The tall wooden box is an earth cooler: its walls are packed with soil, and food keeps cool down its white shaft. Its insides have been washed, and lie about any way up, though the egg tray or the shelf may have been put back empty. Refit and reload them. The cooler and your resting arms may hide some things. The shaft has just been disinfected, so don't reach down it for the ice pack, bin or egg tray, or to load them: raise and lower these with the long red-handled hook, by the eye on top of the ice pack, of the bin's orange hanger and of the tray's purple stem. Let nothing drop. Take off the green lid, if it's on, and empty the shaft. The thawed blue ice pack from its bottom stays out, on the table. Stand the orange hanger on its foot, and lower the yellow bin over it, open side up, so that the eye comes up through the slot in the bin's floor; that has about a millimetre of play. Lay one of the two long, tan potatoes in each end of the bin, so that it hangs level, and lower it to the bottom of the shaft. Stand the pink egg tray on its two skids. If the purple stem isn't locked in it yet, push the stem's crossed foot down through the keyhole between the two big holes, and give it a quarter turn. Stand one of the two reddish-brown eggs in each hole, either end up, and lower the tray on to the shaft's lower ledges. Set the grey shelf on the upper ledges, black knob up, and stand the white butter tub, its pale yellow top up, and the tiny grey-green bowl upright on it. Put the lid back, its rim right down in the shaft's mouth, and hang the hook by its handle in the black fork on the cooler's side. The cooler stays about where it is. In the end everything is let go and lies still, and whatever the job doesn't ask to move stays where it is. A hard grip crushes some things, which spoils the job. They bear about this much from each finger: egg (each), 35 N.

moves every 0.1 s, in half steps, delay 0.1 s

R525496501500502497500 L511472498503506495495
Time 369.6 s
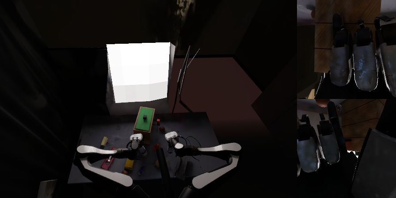C547 R546763369478597491503492400095 L496765366567575503480515597094

R555492502499504496500 L517446498509510489495
R601482514500512492492 L530404492518518481487
R632474524503518489492 L532382485522522477488
R649468528505520488490 L535366474528524475481
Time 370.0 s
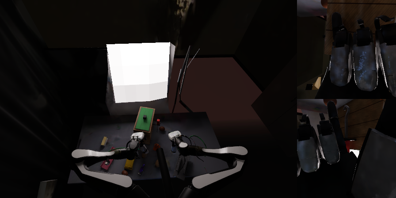C547 R556761371480598491502492400093 L501753365573568500490510599087

R652468525503520489492 L535366464531524475486
R652468522502520490490 L537364472537526472482
R650466521502518490493 L539362487543526470488
R650466521505518490491 L531366526548530470488
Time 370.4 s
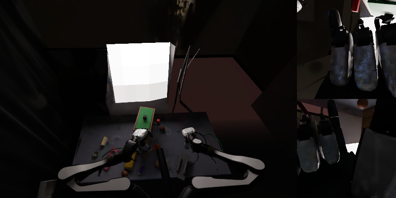C547 R582756376488599495492494401082 L511726359585553498510487599066

R648466521505520490493 L527374557548534473492
R649466519503518489490 L507432598530538492495
R649466519503518489493 L495478629516540509500
R646466519503518489491 L475530643499526520500
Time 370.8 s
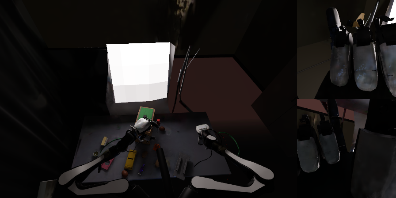C547 R609750380493600498482497402072 L516707369589544487532460586057

R596476511503512492494 L479528597496510514500
R542486502500504494500 L492514545494500511500
R558486505500504494500 L486528553486500521500
R558488510501508499500 L461548594478490536500
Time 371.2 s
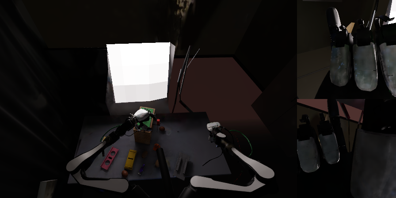C547 R625746382497600500475499403066 L513711384584550478542465584057

R572486508501506489500 L430566638471474545500
R545492502500502492500 L411564658469458544500
R526496499 L410550648471452537500
R513498496 L439528600482464522500
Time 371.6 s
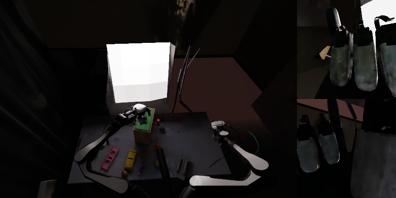C547 R634745384499600500471500404066 L500722404573566482533490594057

R510498496 L462514566488474514500
R507498496 L487504533494488505500
R507498496 L498500515
R506498497 L500498506
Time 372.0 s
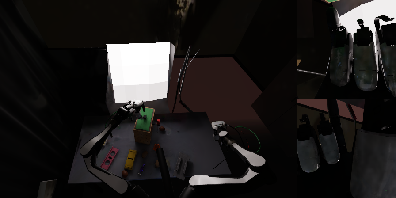C547 R634745384500600500472500404066 L494725415570570487518500598057

R506498497 L498500504
R503498497 L498500504
L497500503
hold
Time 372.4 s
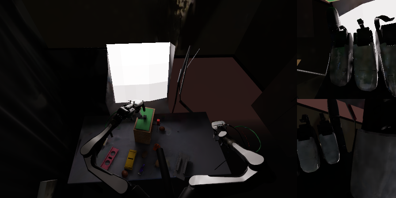C547 R635745384501600499472500404066 L494725415570570487518500598057

hold
hold
L510524496
L523548493501502501500
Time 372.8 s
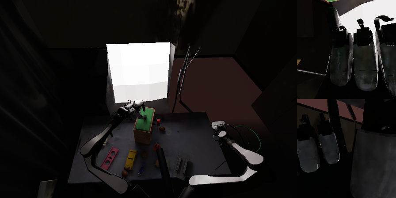C547 R635745384501600499472500404066 L494725416570570487518500598057

L526558487
L528550486
L520526493
L512510495
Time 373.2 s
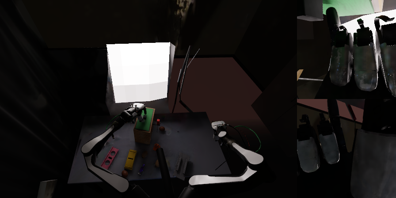C547 R635745384501600499472500404066 L496734415569571487518501598057

L506502497500502500460
L506500497500500500460
L504500496500500500460
L504500496500502500473
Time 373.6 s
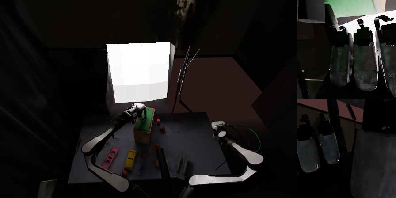C547 R635745384501600499472500404066 L497735415570571487518500598026

L503500497500502500481
L501500499500500500481
L501500499500500500481
L499472501499498499490
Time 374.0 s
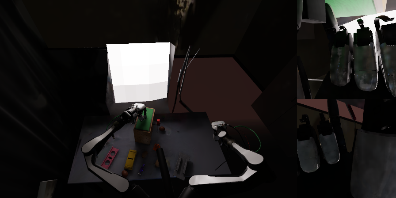C547 R635745384501600499472500404066 L497735414569571487518500598023

L494442505
L448440511500490492490
L406456518502484485490
L350488522501472483490
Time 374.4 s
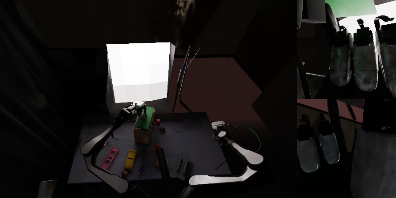C547 R635745384501600499472500404066 L496727414572568486519500598023

L317508527501464483490
L317530533505458488490
L326544540506454492490
L355572545505462503490
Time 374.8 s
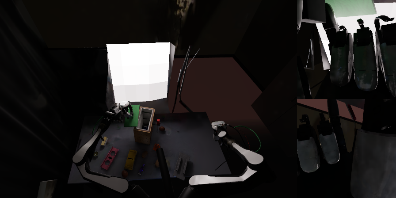C547 R635745384501600499472500404066 L467730418578562502499498600023

L380590552507468510490
L412614539506482513490
L435630526505494517490
L453640496498508513490
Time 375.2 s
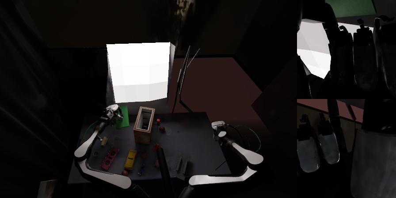C547 R635745384501600499472500404066 L446749426573566518481495598023

L463642474494518511490
L470632460492520510490
L478618461491516505490
L488588478494510503490
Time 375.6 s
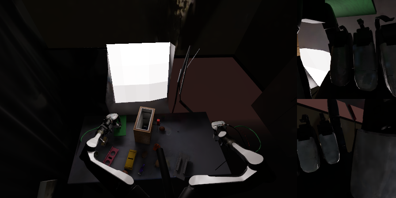C547 R635745384501600499472500404066 L440775420571570507491499600023

L495566497
L501530507
L501508507
L497498505
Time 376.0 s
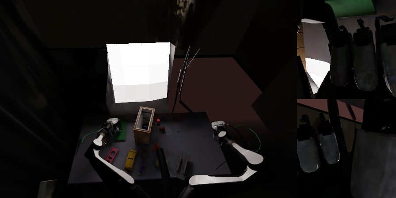C547 R635745384501600499472500404066 L439786417570571503494501600023

L494496505
L494496505
L496496504
L499496501
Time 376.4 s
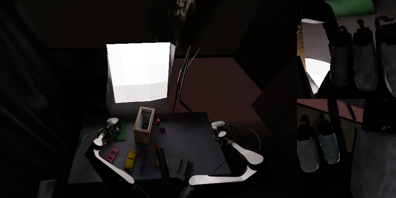C547 R635745384501600499472500404066 L439786418570571504494501600023

hold
L497498500501498499527
L494500500501498501527
L497470497501500501522
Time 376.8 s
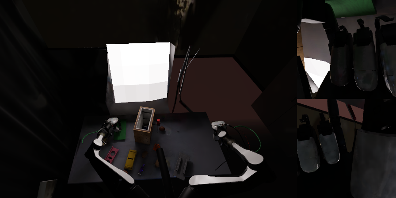C547 R635745384501600499472500404066 L439786418570571505493500600027

L502442496500502500513
L518438463505528506514
L524450430512550513512
L539480400516570515517
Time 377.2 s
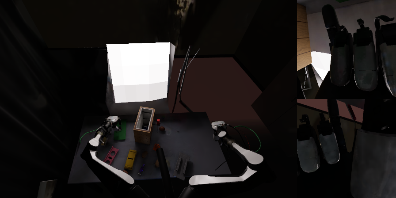C547 R635745384501600499472500404066 L441777415568573499505496600041

L551496389519578515514
L560506384518582517518
L563504384516582515515
L564502389518582514519
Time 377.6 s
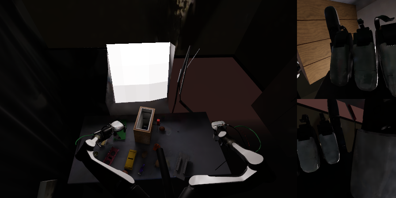C547 R635745384501600499472500404066 L450776394550583476557489581053

L561498394519580512516
L562498393519580512519
L564498389518580514515
L564498394518576514518
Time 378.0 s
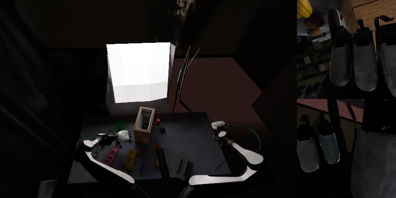C547 R635745384501600499472500404066 L460778373521592467594491534068

L562498399518574514515
L552498421512556508514
L543496440510540505510
L524498470507520502508
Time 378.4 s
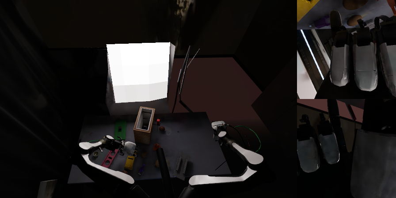C547 R635745384501600499472500404066 L469778355497596473599499487081

L512498489503506500506
L506498500500500500505
hold
hold
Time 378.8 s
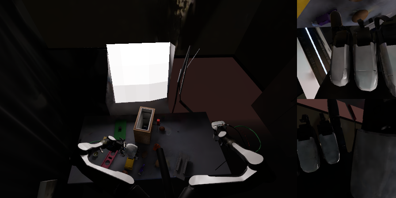C547 R635745384501600499472500404065 L471778353495597475598500481084

hold
hold
L499528496
L495554494
L492564488
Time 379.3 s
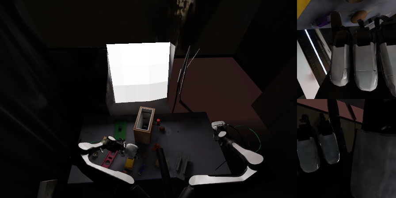C547 R635745384501600499472500404065 L471780353496597476598499482084

L496556490
L502532493
L503516495
L503504500497500500460
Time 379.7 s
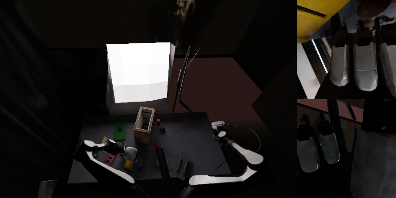C547 R635745384501600499472500404065 L470788352495597475598500481084

L501502501499500501460
L500502503500500500460
L501500501501500499460
L500500500500500500460
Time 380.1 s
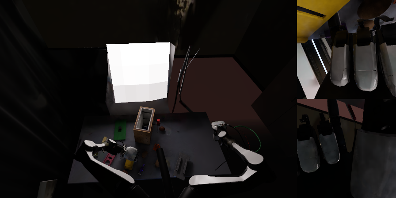C547 R635745384501600499472500404065 L470788352495597474598500481062

L500500500500500500460
R479518486490496507500 L507468499501500499490
R462536472479492516500 L511436498502502496490
R425556452466482531500 L552414501524510481490
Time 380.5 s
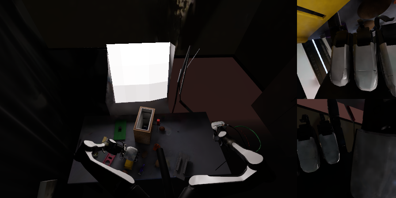C547 R633746382498600496474496404065 L471786352494597475598501481062

R399566438457474539500 L588410502543518470490
R375560432458468549508 L618420491550524463490
R365546433462464553508 L632428486553530460490
R357520443474462561509 L635442489553530460490
